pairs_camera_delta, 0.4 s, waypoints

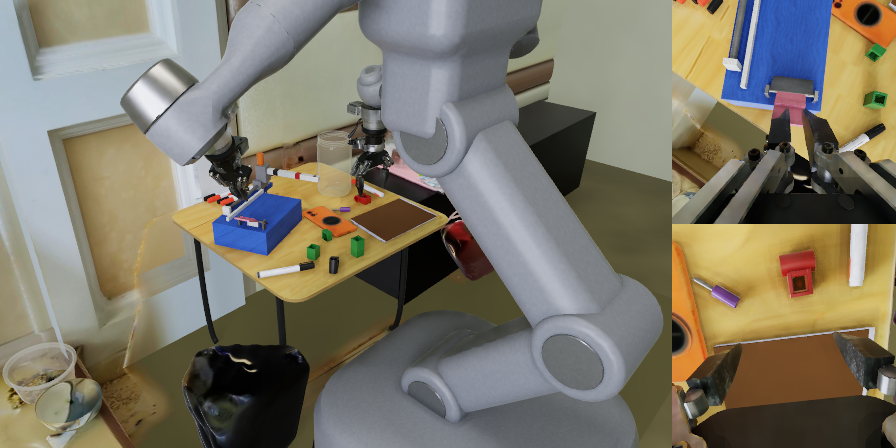R 101 -92 1535, 0 87 49, 75 -32 57, 86. L -214 -60 1261, 12 51 85, 96 14 -22, 13. Camera 713, 0 -88 -48

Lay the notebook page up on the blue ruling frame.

R: position x=+2 y=+1 z=+0 rotation rx=-0.1 ry=+0.1 rz=-0.1 grip=+1 | L: position x=-5 y=+8 z=+8 rotation rx=-1.3 ry=+6.2 rz=+2.3 grip=-1
